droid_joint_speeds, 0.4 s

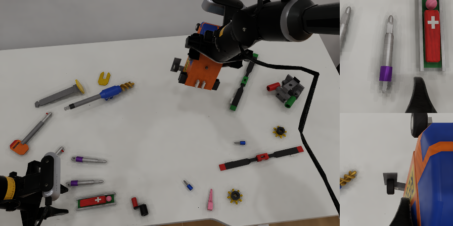R joints 22 123 -80 0 19 33, 475 -116 185, 45 20 -87, -13 -95 -28, 68. L joints 11 129 -31 86 -31 14, 219 240 54, 4 -50 -86, -100 -6 -1, 41. Camera 19 24 718, 51 -6 -86, -11 -99 0

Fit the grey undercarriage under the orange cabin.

[0.00, 0.13, -0.15, 0.34, 0.38, 0.27, 0.43, 0.00, 0.00, 0.00, 0.00, 0.00, 0.00, 0.58]
